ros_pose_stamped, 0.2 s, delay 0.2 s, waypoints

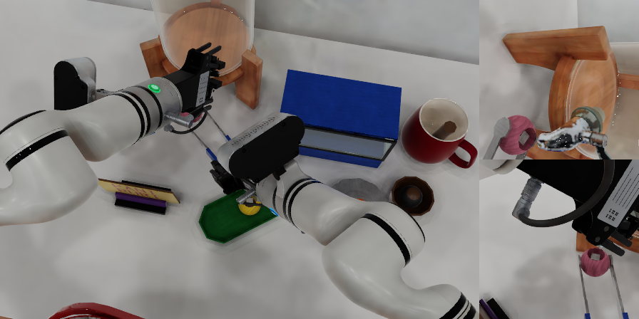R 392 20 92, 50 50 -71, 70 -72 -1, 39. L 488 57 170, 71 -34 -62, 62 -10 77, 23. Camera 115 -27 754, 39 5 -92, 12 -99 0
right_pose: {position: {x: 0.3922, y: 0.0199, z: 0.0924}, orientation: {x: -0.857, y: -0.344, z: -0.353, w: 0.148}}
right_gripper: {position: 0.0392}
left_pose: {position: {x: 0.4875, y: 0.0565, z: 0.1700}, orientation: {x: 0.715, y: 0.546, z: 0.200, w: 0.389}}
left_gripper: {position: 0.0227}

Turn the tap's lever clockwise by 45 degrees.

right_pose: {position: {x: 0.3979, y: 0.0198, z: 0.0931}, orientation: {x: -0.855, y: -0.351, z: -0.353, w: 0.144}}
right_gripper: {position: 0.0326}
left_pose: {position: {x: 0.4874, y: 0.0563, z: 0.1692}, orientation: {x: 0.717, y: 0.541, z: 0.197, w: 0.393}}
